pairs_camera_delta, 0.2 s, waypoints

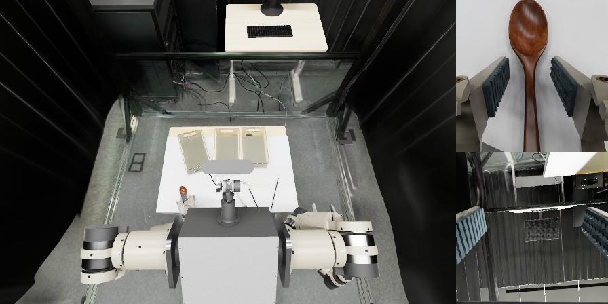R 455 254 1126, 1 -70 71, -100 -6 -5, 76. L -239 261 1318, -22 -8 97, 92 -34 18, 38. Camera 1303, -1 -48 -87

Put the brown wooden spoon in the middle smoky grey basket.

L: position x=+0 y=+4 z=+5 rotation rx=+0.0 ry=-0.1 rz=+0.0 grip=+1
